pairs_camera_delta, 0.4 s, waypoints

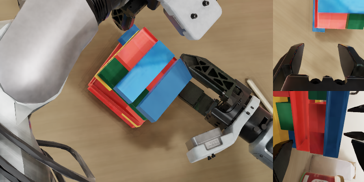R 62 -27 679, -79 -60 9, 12 -31 -94, 80. L -1 -101 622, -13 31 94, -64 70 -32, 50. Camera 703, 29 -15 -94

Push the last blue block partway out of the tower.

R: position x=-12 y=-16 z=-2 rotation rx=+0.0 ry=+0.1 rz=+1.2 grip=+2 | L: position x=-2 y=+1 z=+3 rotation rx=-0.2 ry=-0.1 rz=-0.4 grip=-1
